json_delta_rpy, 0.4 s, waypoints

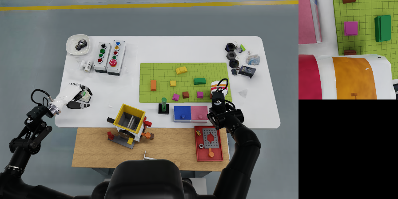R 567 -344 61, 12 23 -97, 99 -6 11, 46, tips -72 106 182, -80 178 201, -69 120 145, -87 120 134, -108 124 127. L 453 263 227, -6 -83 -56, 99 -12 6, 44, tips -1 135 172, 3 202 183, 17 144 132, 32 153 122, 53 161 116. Camera 19 -29 1207, 41 2 -91, 2 -100 -2

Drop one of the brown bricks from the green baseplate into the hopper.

{"right": {"position": {"x": 4.5, "y": -8.9, "z": -9.6}, "rotation": {"roll": -2.7, "pitch": -1.0, "yaw": 0.0}, "grip": 0.56, "thumb": {"thumb_x": 0.0, "thumb_y": 0.3, "thumb_z": 0.0}, "index": {"index_x": 0.0, "index_y": -0.9, "index_z": 0.0}}, "left": {"position": {"x": 0.0, "y": -0.7, "z": 0.1}, "rotation": {"roll": -0.4, "pitch": 0.1, "yaw": -0.5}, "grip": 0.53, "thumb": {"thumb_x": 0.0, "thumb_y": 0.9, "thumb_z": -0.2}, "index": {"index_x": 0.3, "index_y": -1.6, "index_z": 0.1}, "ring": {"ring_x": -0.1, "ring_y": 0.0, "ring_z": -0.2}}}
